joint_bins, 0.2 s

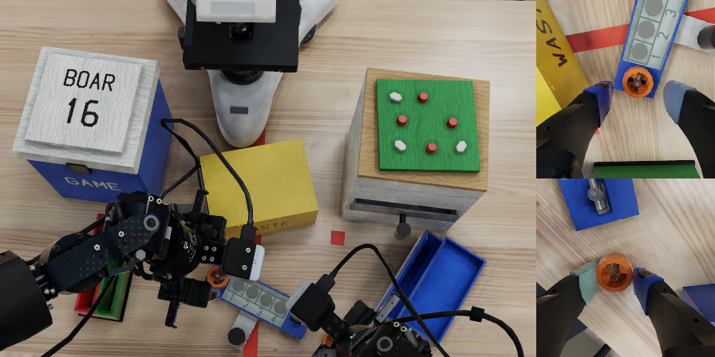R joints -3 41 -50 97 21 2 -40, 145 -107 14, 16 21 -96, 79 -62 0, 28. L joints -38 -33 71 82 -22 -42 39, 222 48 53, -5 -35 -94, -99 16 -1, 42. Camera 58 -25 903, 33 1 -94, 4 -100 0

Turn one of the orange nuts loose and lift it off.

128 128 128 128 128 128 128 0 128 128 129 128 128 128 128 103
